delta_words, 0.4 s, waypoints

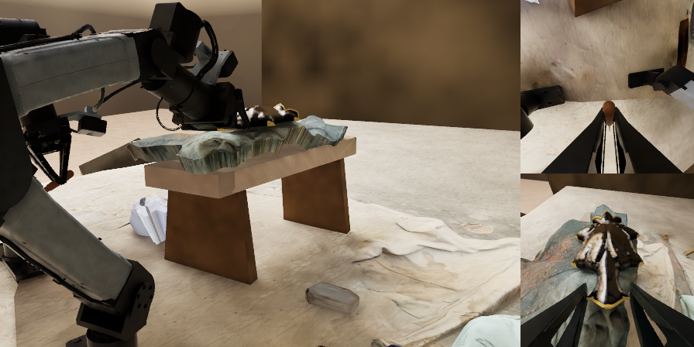R -53 104 767, 47 47 75, 87 -9 -49, 57. L -341 189 727, 30 94 -15, 56 -30 -77, 13. Camera 415, 0 24 97, 100 0 0

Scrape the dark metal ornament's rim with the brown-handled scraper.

R left 1 up 3 away 9 tipaway 1 ccw 16 tipright 1 close 41 L right 32 up 76 away 27 tipaway 2 cw 6 tipright 15 close 13
